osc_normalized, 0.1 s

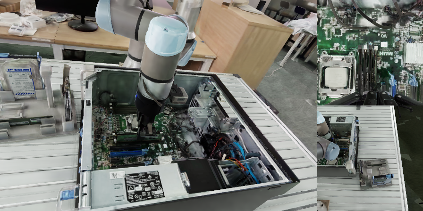R 414 -71 61, 0 0 -100, 100 -1 0, 2. Camera 763 -214 491, -70 34 -63, 25 94 23

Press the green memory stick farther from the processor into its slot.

[0.000, 0.000, -0.006, 0.000, 0.000, 0.000, 0.99]
